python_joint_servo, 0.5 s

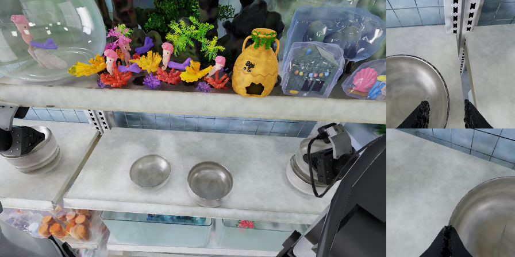R joints -55 68 42 -46 -50 -67, 235 -342 138, 74 27 -62, 34 -94 -1, 3. L joints 47 83 57 -30 40 44, 316 406 163, 76 -13 -64, -18 -98 -1, 33. Camera -83 -4 555, 73 -5 -68, -5 -100 2
right.servo_j([-0.961, 1.193, 0.735, -0.802, -0.866, -1.166])
right.gripper.move(0.003)
left.servo_j([0.815, 1.443, 0.987, -0.522, 0.697, 0.776])
left.gripper.move(0.033)

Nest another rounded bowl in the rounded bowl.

right.servo_j([-1.001, 1.269, 0.810, -0.964, -0.905, -1.371])
right.gripper.move(0.000)
left.servo_j([0.780, 1.501, 0.910, -0.337, 0.667, 0.723])
left.gripper.move(0.034)
